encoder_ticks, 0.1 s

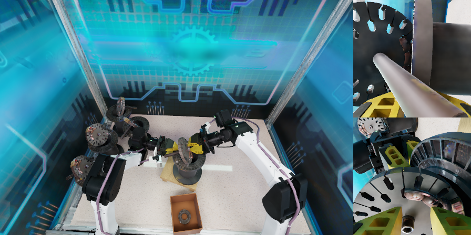R joints 23 109 105 -58 -56 47, 346 -8 271, -9 87 -49, -21 -49 -84, 26. L joints -12 112 61 59 88 80, 355 55 229, -18 -98 -1, -5 2 -100, 19. Camera -59 43 895, 68 3 -73, 5 -100 1
2308,3289,3241,1391,1411,2586,26,1911,3326,2742,2717,3050,2963,19

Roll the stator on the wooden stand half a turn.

2259,3261,3236,1358,1360,2543,26,1911,3332,2745,2731,3022,2970,42
